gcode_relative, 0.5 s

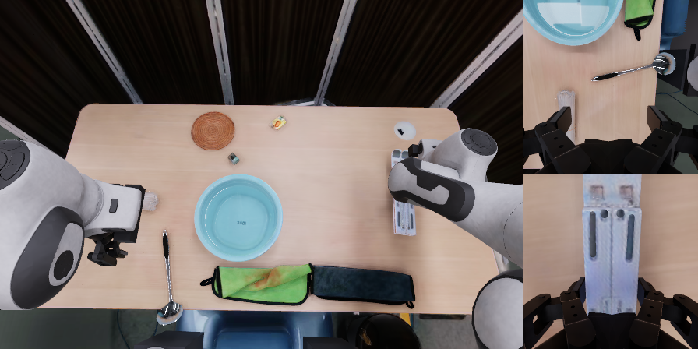R 516 -451 70, 0 -1 -100, -9 -100 1, 55. L 330 257 311, -2 2 -100, -100 -2 2, 85. Camera 230 -25 906, 36 1 -93, 3 -100 0

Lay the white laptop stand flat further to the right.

T1 G91 G1 X-1.0 Y-4.7 Z-37.4 A-0.2 B0.0 C2.8 S15.4
